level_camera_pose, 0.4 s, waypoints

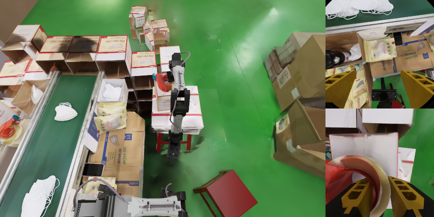R 75 934 796, -6 93 35, 99 1 14, 28. L -266 811 25, -50 86 9, 18 0 98, 94. Camera 1135, 0 86 52, 100 0 0
R519733449494593535599501514028 L433703256450586509518500598094

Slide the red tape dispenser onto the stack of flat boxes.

R520732449495593536599501513021 L434703259450586509518499598088
